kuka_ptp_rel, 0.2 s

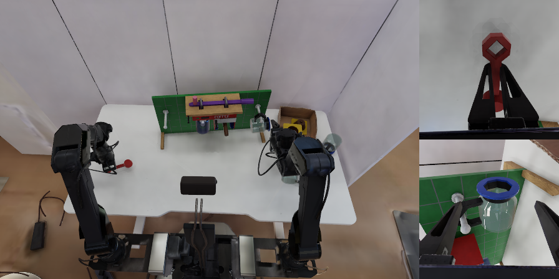R joints 6 123 -35 -67 0 87, 475 -283 129, 92 8 -37, -37 -10 -93, 91. L joints 11 122 -68 35 1 -102, 322 396 50, 1 1 -100, 93 38 2, 12. Camera -170 -31 992, 57 2 -82, 3 -100 0

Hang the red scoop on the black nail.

R: GRIP(92.4)
L: PTP_REL {A1 -4.82, A2 -7.84, A3 11.83, A4 -10.07, A5 4.63, A6 8.11}
L: GRIP(0.0)
